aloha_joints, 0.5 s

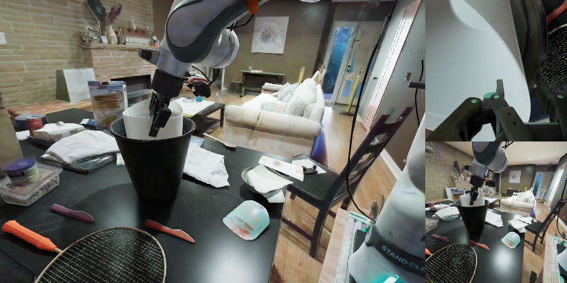R joints -14 5 27 -122 9 144 -54, 614 160 301, 28 20 -94, -85 51 -15, 42. Camera 159 505 522, 52 -74 -41, -80 -59 6
[-0.246, 0.080, 0.473, -2.122, 0.157, 2.518, -0.934, 0.47]

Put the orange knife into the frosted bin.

[-0.236, -0.113, 0.480, -2.190, 0.228, 2.441, -0.772, 0.47]
